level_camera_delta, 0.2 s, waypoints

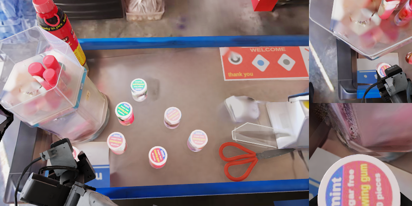R -233 670 126, -29 69 66, 90 -4 43, 51. L -320 395 150, -1 88 47, 100 1 0, 98. Camera 711, 0 91 41, 100 0 0

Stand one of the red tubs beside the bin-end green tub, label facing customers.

R521429507501490505490 L500500500
